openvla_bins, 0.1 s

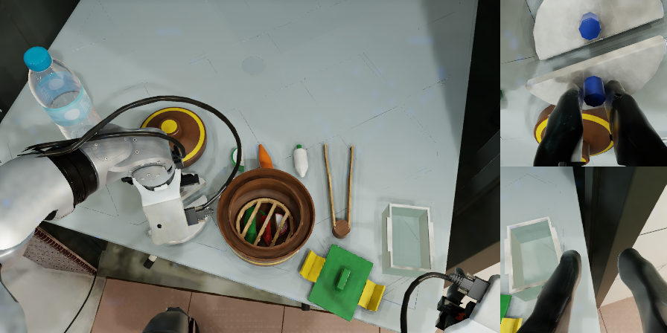R 282 149 563, 41 -50 76, 89 42 -20, 26. L -121 37 681, -1 29 96, -97 23 -8, 15. Camera 681, 0 -44 -90

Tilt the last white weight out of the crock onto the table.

128 128 128 128 128 128 94 128 129 131 128 128 128 0
